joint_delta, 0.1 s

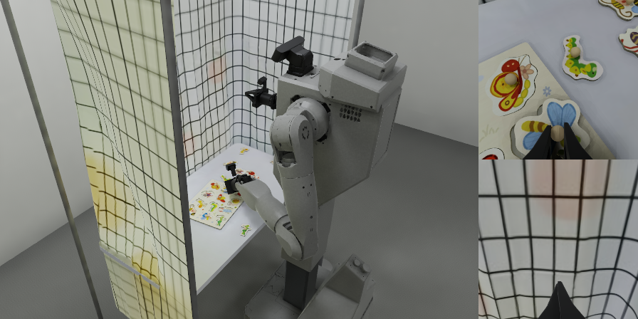R joints 14 -6 -4 139 -8 -36 -2, 508 -241 409, 100 2 -2, 2 -100 0, 0. L joints -19 9 -25 -110 -1 36 1, 430 3 31, 70 -35 -62, -44 -90 0, 11. Camera -586 1283 1305, 49 -66 -56, -80 -60 0

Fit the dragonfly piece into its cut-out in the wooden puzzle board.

L499505506501507496509489
